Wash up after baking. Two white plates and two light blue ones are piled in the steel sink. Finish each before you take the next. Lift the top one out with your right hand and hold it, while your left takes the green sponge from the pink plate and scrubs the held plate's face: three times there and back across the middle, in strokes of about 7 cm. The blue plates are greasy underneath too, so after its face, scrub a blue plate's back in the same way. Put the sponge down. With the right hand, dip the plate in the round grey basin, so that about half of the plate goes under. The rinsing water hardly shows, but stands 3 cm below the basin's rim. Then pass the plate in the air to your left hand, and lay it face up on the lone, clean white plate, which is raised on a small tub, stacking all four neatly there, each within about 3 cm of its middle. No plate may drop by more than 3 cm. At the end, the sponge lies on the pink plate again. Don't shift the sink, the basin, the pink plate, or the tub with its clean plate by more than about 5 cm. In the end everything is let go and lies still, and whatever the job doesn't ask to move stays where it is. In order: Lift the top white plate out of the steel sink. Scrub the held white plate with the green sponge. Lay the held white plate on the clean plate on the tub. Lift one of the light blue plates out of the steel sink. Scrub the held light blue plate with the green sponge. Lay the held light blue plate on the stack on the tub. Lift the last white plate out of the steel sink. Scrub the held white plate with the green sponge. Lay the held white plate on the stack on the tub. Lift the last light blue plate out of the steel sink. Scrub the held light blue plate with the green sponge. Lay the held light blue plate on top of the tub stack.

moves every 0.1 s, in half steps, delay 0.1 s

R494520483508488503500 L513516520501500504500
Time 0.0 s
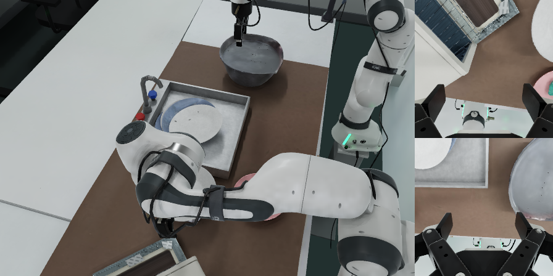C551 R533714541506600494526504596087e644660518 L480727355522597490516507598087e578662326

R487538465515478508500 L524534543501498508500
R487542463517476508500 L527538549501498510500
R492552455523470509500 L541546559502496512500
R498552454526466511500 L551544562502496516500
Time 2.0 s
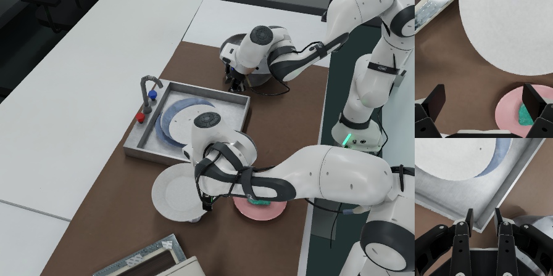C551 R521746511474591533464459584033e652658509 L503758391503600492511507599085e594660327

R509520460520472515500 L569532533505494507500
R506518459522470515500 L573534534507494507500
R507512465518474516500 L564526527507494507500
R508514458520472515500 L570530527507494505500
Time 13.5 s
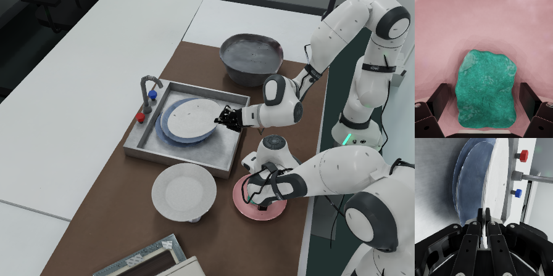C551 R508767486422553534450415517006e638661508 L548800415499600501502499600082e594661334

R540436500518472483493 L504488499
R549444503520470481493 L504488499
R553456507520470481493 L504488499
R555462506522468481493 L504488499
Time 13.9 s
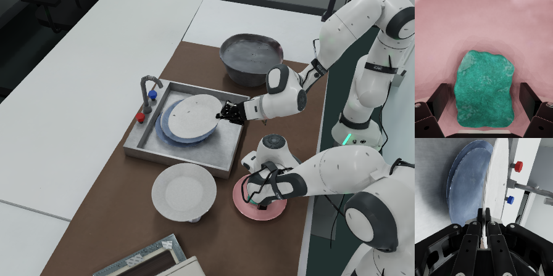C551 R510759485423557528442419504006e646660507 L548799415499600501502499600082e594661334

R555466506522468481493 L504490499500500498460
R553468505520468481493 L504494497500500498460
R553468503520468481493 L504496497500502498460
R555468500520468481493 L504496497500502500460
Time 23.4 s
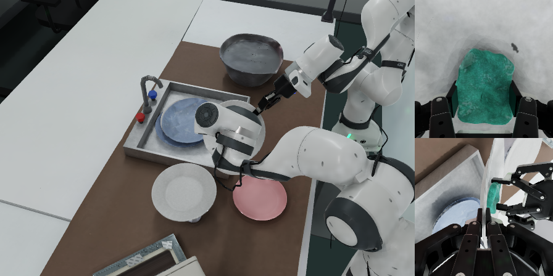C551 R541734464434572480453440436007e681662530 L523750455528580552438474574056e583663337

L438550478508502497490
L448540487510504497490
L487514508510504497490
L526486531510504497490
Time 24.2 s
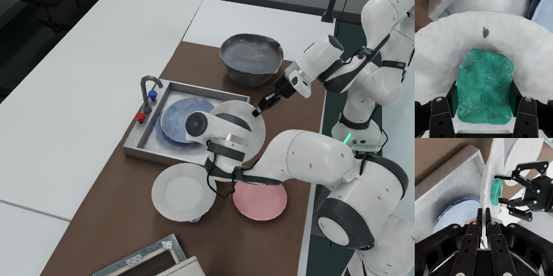C551 R541734464434573480453440435007e681662530 L518754454529580552439473575056e579664338

L578448540507498495490
L580446537505498495490
L568456527505498495490
L529486508506498497490
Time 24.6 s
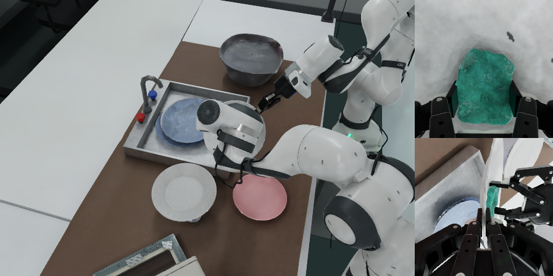C551 R541735464434573480453440435007e681662530 L527747459529580553439473575056e583663337

L490520489506500497490
L477534483505498495490
L456548474505500495490
L444556472506502497490
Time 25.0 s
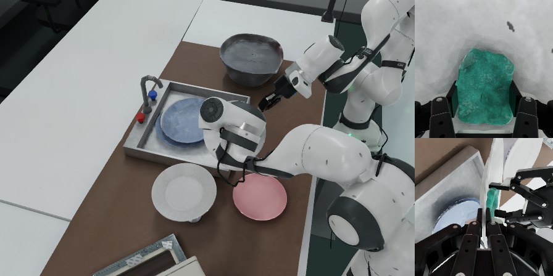C551 R541734463434573480453440435007e681662530 L527747458529580553438473574056e584663337

L451550479508502497490
R499502504 L445552479508502497490
R499502504 L440550478508502497490
L449540485508504497490
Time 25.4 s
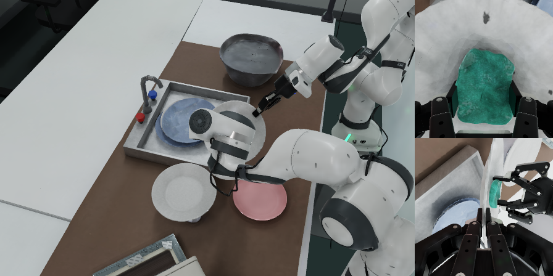C551 R541734463434572480453440435007e681662530 L519753453528581552438474574056e580664338

L461504479506502499490
L472466474504502501490
L479438463503502504490
L489444465501504504490
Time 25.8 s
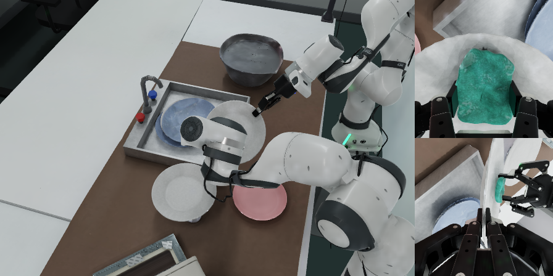C551 R541734463434572480453439436007e681662530 L513755449527581553437474573056e578664338

L504454441495506507490
L518468423489506510490
L525478404485506510490
R506494529500510498493 L535492392483506510490
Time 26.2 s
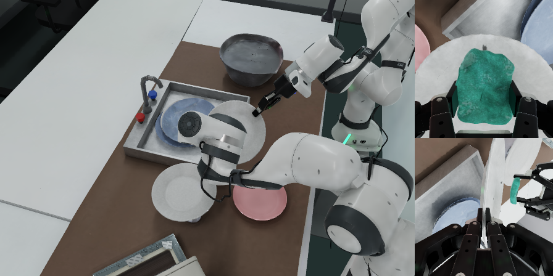C551 R541734463434572480453439436006e681662530 L511748443525583550440473575056e582663334

R512488559497520496493 L545502387481506511490
R518480586495530495493e556524528 L549510386482508513490
R519478576495526497493e554524527 L544510411485506508490
R525476581495526497493 L550526422485506510490
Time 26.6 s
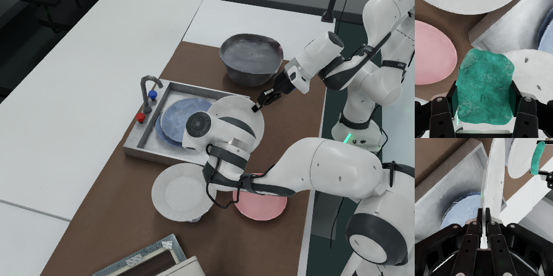C551 R541733470434574484446440441006e684663531 L514748430522589541444477580056e590660329

R530480585495526497493 L557542429481508511490
R531482595495530497493 L563558433478508513490
R529488577495524497493 L556548450484506512490
R529488579495526497493 L555554462486506514490
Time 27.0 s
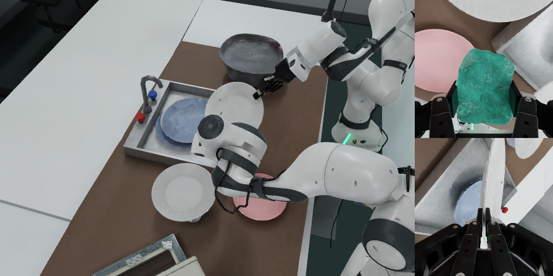C551 R543728482434575491438439450006e691667535 L520753421520593531449483584056e596659326

R531488580493528495493 L556562468484506514490
R533486590493530495493 L563572471482506517490
R528490571493524495493 L551558477486506514490
R530488573493524495493 L552560481488506514490
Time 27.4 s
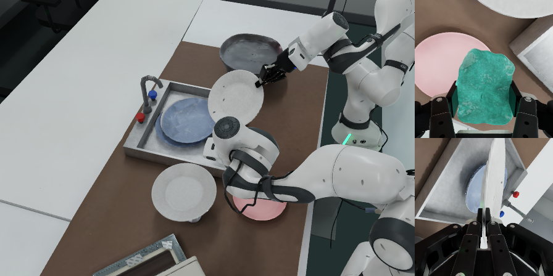C551 R545725494434576499431439461006e697670535 L527762418515596523452487587056e599659325

R531490574491526495493 L552564481486506514490
R532488584491530493493 L556572482484506514490
R527490567491524495493 L546558485488504512490
R528488569491526495493 L549562487488506512490
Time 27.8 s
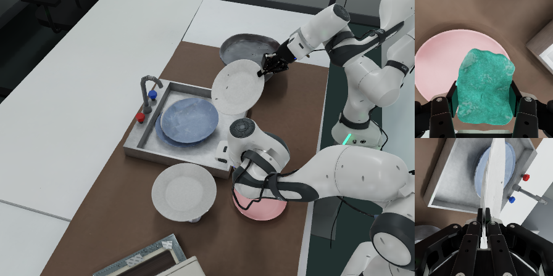C551 R548723505436577505425440472006e703673535 L534771417511598515456492589056e601659326

R526486573491528495493 L547568487486506514490
R528486585491532493493 L553578487484508514490
R523486565493524495493 L543566492489506510490
R524488567491524495493 L540568494491506507490
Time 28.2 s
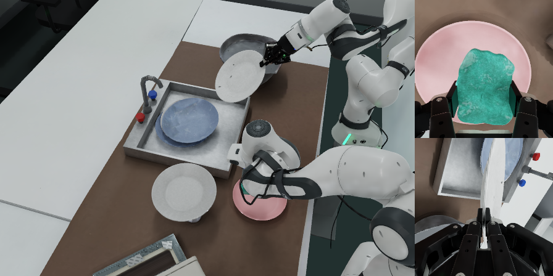C551 R551721517439578512421441485006e707675533 L541779416505600507459496591056e602659327

R524490569491526493493 L532572496491504507490
R526492583489532493493 L534582495489504508490
R521492562491524495493 L528568500490504503490
R521494564491524495493 L520562501494504501490
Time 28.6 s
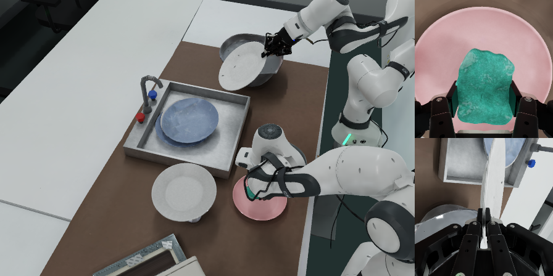C551 R553720529442580517419442497006e709676530 L546788415500600502460499592056e601660329

R524498567491526493493 L510558501
R527502581489532493493 L506560499
R521500562491524495493 L506550497
R519506564491524495493 L506536497
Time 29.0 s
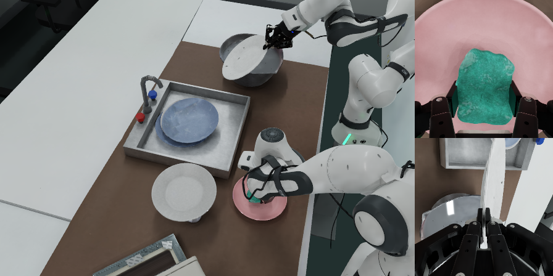C551 R556719540447582522418444510006e710676527 L547794415500600500462500592056e597660332

R519512566491526493493 L504524497
R521518578491532491493 L502514498
R515514563493524493493 L502512498
R509518565495526493493 L502512498
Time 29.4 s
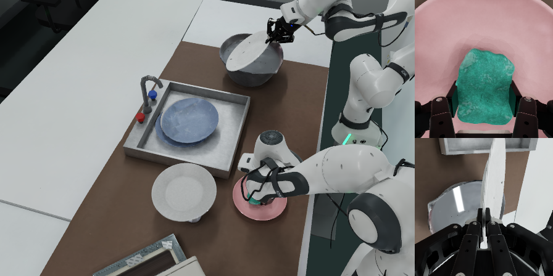C551 R560720551451583525419446523006e711676524 L547797415501600500462500592056e595661334

R508526572495528491493 L501512496
R509530580493530491493 L501510496
R506526570495526491493 L500506498
R503524564497522492493 L500502500500500500526
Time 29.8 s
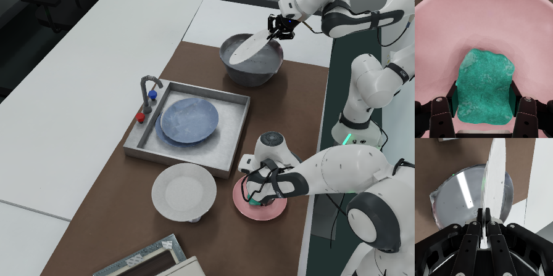C551 R563723561456585528422448536006e709675521 L548798415500600500462500592056e595661334

R502520556499520492493 L500500500500500500526
R501518550499518492493 L500500500500500500526
R500516546499516494493 L500498500500500500521
R500514542501514494493 L500498500500500500509
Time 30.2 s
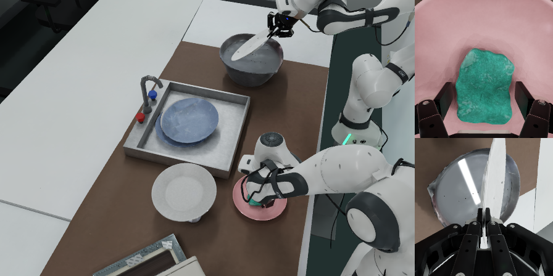C551 R564726568461587529425451544006e706672520 L548798415500600500462500592078e594661334

R499512536501512494493
R498510533501510496493
R496508529501510496493
R496508529501508496493
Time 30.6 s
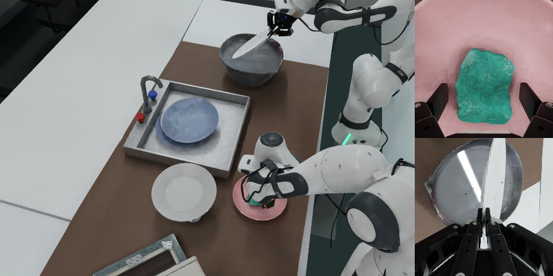C551 R565727572463588530427453549006e704671519 L548798415500600500462500592082e594661334

R496508529501508496493
R495508525503508495493
R495506519503506495493
R494506515503504495493
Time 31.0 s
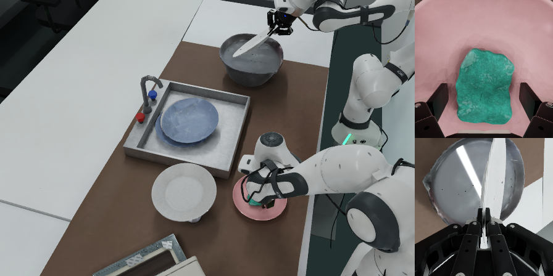C551 R566728574464588530428453552006e703670519 L548798415500600500462500592082e594661334

R493504511
R493504511
R493502511
R495502509
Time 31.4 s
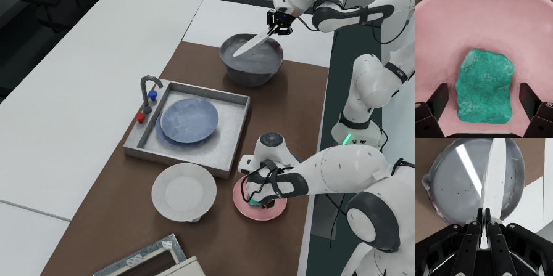C551 R566728575465588531428454552006e702670519 L548798415500600500462500592082e594661334

R495502507
R496500503
hold
hold
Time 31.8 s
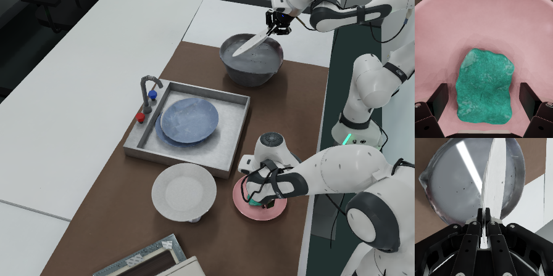C551 R565729576467589532428454552006e700669519 L548798415500600500462500592082e594661334

hold
hold
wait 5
R505528505494508499493 L500478500
R508558513489518495493 L500456502
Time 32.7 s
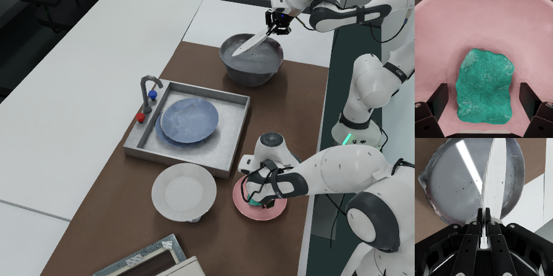C551 R565729576467589532428454552006e700668518 L548798415500600500462500592082e595661334

R511578519485522492493 L500442500
R501600518484522490493 L503424504504496501500
R488608514485520492493 L503414510508494503500
R483590508489514495493 L507428509508496501500
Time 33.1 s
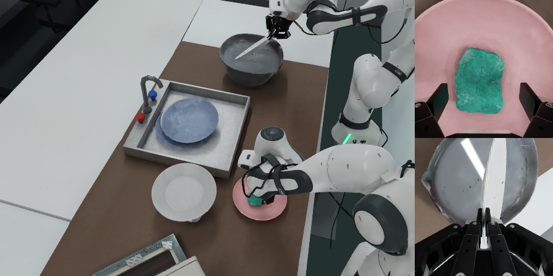C551 R567737579473591531433459562006e696667518 L546791416499600500460499592082e598660332

R484588504492508497493 L506428517514492502500
R490584501494504499493 L506428525519488503500
R494564501 L505424534523484505500
R498542500 L504420540525482507500
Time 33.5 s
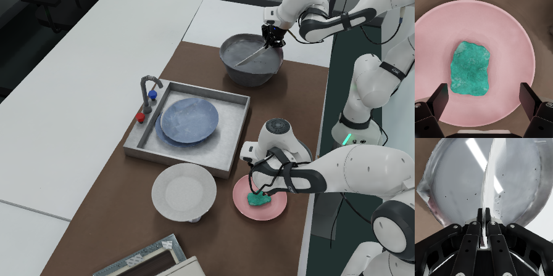C551 R565749579476593529435463566006e689663519 L546781420495600507456492590082e605660327

R500522502 L502420544527480508500
R500510502 L500420544527478508500
R500478498501498504493 L500430540525480507500
R499450492501496506493 L501438534523482507500
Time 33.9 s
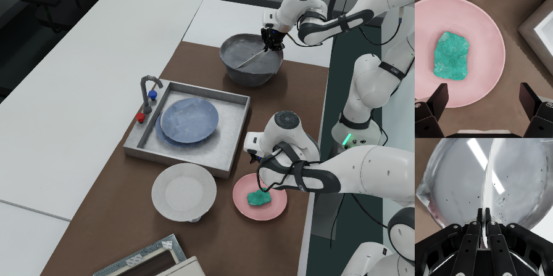C551 R565752579477593529435463566006e688663519 L545770427489598518449479584082e611660323

R500420488501494508493 L502446530523484505500
R504426485499494506493 L505464522516488502500
R507420467499488510493 L505464522516488502500
R509422448500480516493 L503460524519488503500
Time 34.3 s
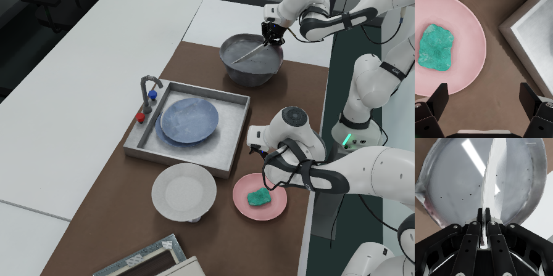C551 R563744580473591531436459565006e691664519 L544762431484596525445470578082e615660321

R507420434499474520493 L502454528521486503500
R506416410500466526493 L502444532523484505460
R505418390498458531493 L503436534527482506460
R499436377496456529493 L502438532527482506460
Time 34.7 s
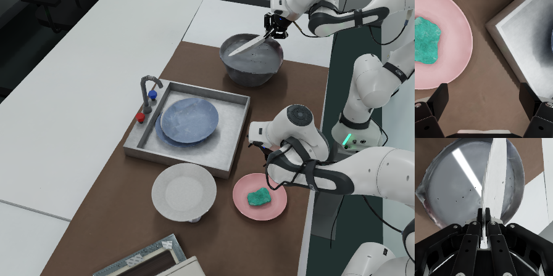C551 R562731574461587531435450558006e701669518 L543756435480592533441462572074e617661319

R492454372493454525493 L504442528525484505465
R489472376493456521493 L503450524523486503480
R481484379492456517493 L501454522521486503490
R477492380492458515493 L501456520521486503500
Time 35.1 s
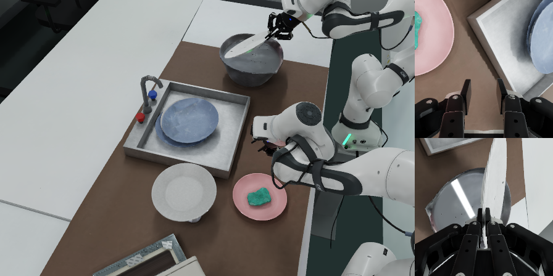C551 R561723559446581523432442546006e712677522 L542747440474587541438452563033e620661318

R473494381492458513493 L501456520521486503500
R481498408493466511493 L502468514516488502500
R481498410493466509493 L500468512516490502500
R481500406493464509493 L498466512519488503500
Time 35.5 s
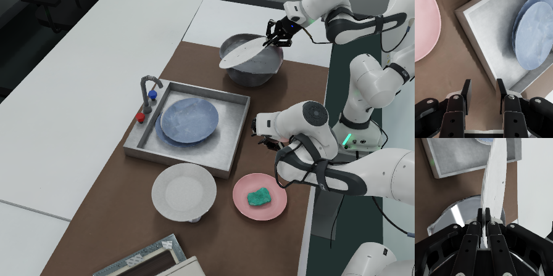C551 R556722546439578513429439536006e714679527 L542741443470583547436446555032e622662317

R477502394491460509493 L494462515521488503500
R484502411491466507493 L497470508516488502500
R483504409491466507493 L497470506514488502500
R481506408491466507493 L495468507517488504500
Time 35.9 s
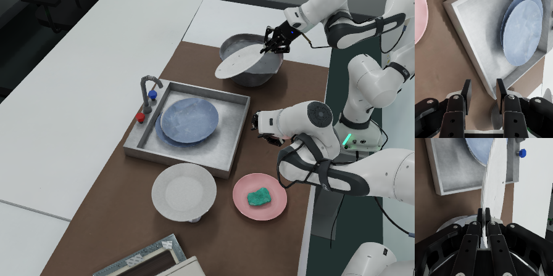C551 R552722534435576504427437526006e712680533 L541737446467579552435441548032e623662316

R475506396491462509493 L491462511519486503500
R480508414493468507493 L493470507517488504500
R476510413493468505493 L493470505517488504500
R471512411492466503493 L491466507517488504500
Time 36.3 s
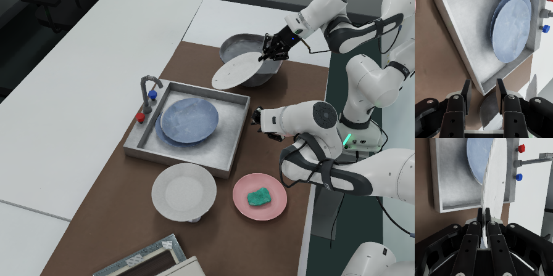C551 R550723522432573494427434517006e710680538 L541732448464574556434437541032e624663316

R466512402493464505493 L491462507519486503500
R469512420492470503493 L492470503514488502500
R468514418494470503493 L491468505514488502500
R466514414494468503493 L491466507517488504500
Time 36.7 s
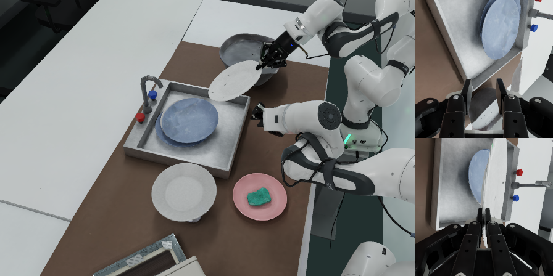C551 R546724511432571483427432509006e705678544 L540727450460569560434433534032e626663316

R463510408495466505493 L489462510519486503500
R467508422494470503493 L491468507517488504500
R468506430494474503493 L492478503510490501500
R470502442496476503493 L494488497506494501500
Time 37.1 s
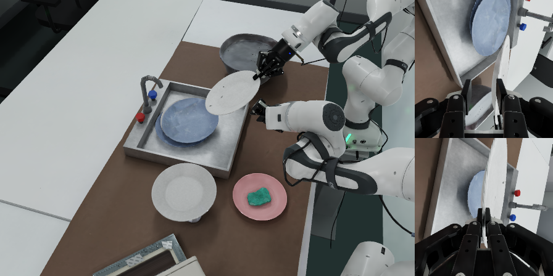C551 R543726499433569473428431500006e697675548 L540723452456564563434429526032e627663317

R470500448496478503493 L493492495504494499500
R473500453496482503493 L495494495504496499500
R476500459496484501493 L495494495504496499500
R477500465498486500493 L495494495504496499500
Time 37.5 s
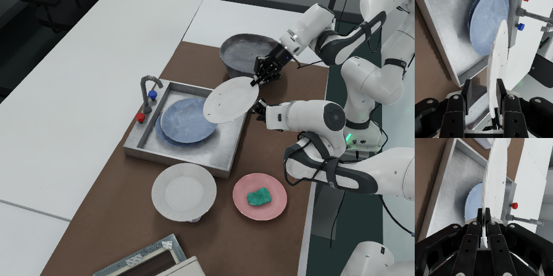C551 R540726492435568467429429494006e691674551 L539722453456563563434429525032e628664317

R480500471498488500493 L495496495
R480498472498488502493 L497498496
R480498472498488502493e462494515 L497500496
R482500472496488501493e462494515
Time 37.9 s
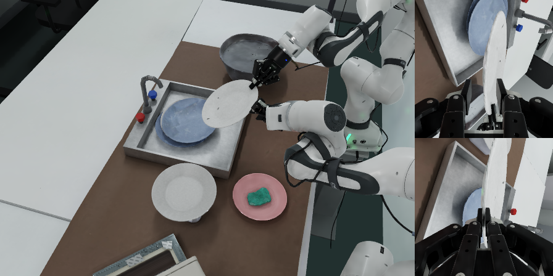C551 R539727489436568464430429492006e688673552 L539721452455563564433429523032e628664318

R483498476498490500493
R484498484498492500493
R486498490500494502493
R487498492
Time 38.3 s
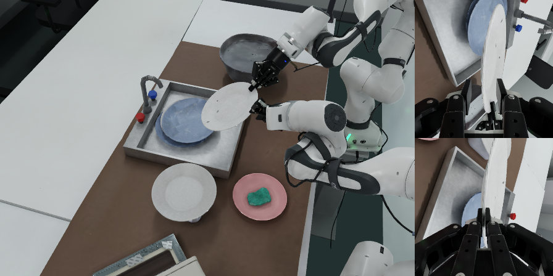C551 R539727487437567462430429491006e686673554 L539721452455563564433429522032e629664318

R487498494
R489500493
R489500493
R491500493
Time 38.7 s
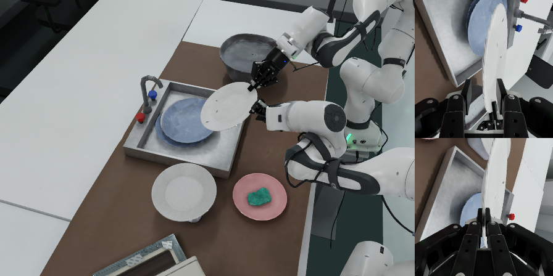C551 R538727486436567462431429490006e685672554 L539721452455563564434429523032e629664318

R495498495
hold
hold
hold
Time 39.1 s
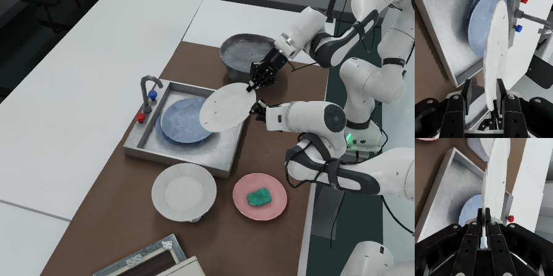C551 R537727486437567461431429489006e683672553 L539722452455563563434429523032e629664318

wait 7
L490512514
L480526529498500502500
L468538543
L459552556
L465542553
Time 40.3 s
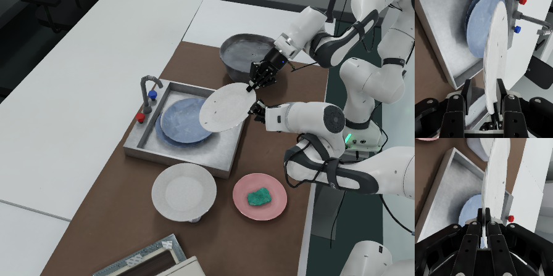C551 R537727486437567461431429489006e683671553 L537724453453562563435427523032e628664320

L474526548
L485510540
L493502535
L494500531
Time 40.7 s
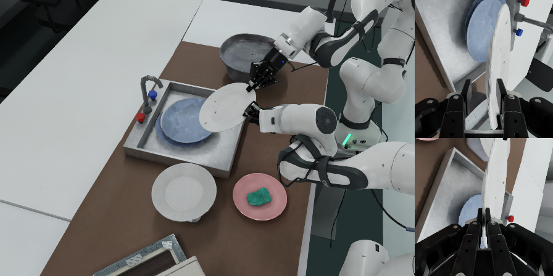C551 R537726486437567461431429489006e683671553 L534728455453562562435427523032e625663325

L494502527
L495504519500500498468
R502502502 L496504513500500498468
R502504502 L499504504500500498468
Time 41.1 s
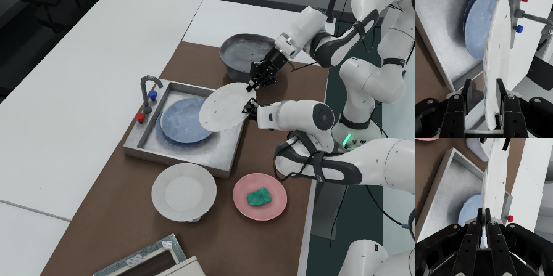C551 R537726486437567461431428489006e683672553 L533728459454563563435428524024e622662327

R502504502 L502500500500500500483
L503500495500500500493
L503500495500500500494
L503498495500500500494
L503498495
L503498495
L503498495
L503498494
R500500498500500500520 L503498494
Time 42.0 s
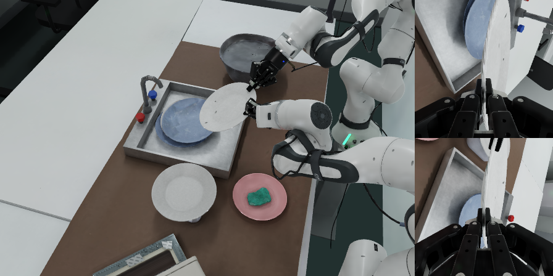C551 R537726486437567461431429490006e684672553 L533728460454563563435428524006e621662328

R500502498500500500520 L503500494
R500502498500500500520 L503500494
R500504500500500498508 L499500494
L497500494
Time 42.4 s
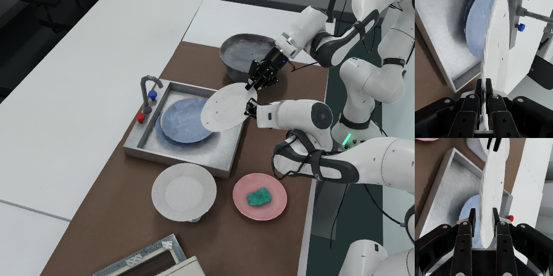C551 R537726486437567461431428490026e684672554 L534728460455563563434429524006e621662327

L497498494
L497498496
L499498496
L499498496
L499498496
L499498496
R514482516502502498500 L500496498
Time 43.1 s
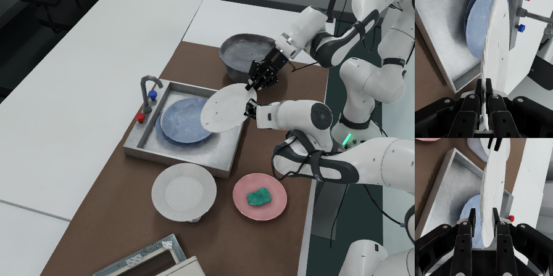C551 R537727486437567461431429490026e684672554 L533728459455563563434429524006e621662327

R532460530504504497500 L500496498
R540448539506506499500 L500498498
R517464538512516496500 L483516478499490506494
R491492534515524494500 L468534458498482512494
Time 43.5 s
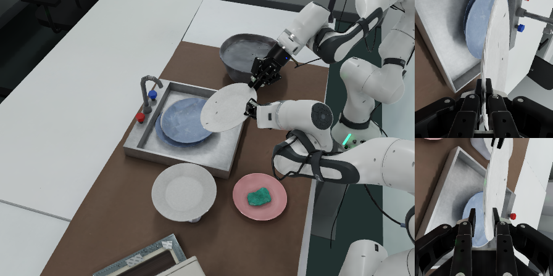C551 R541724489438569462429430489026e688674554 L533728459454563563434428524006e621662327

R467516525519528491500 L461542449496478515494
R444538520523532489500 L455548440497474519494
R426550518529536488500 L455548436495474521494
R422552517529534488500 L457542441497476521494
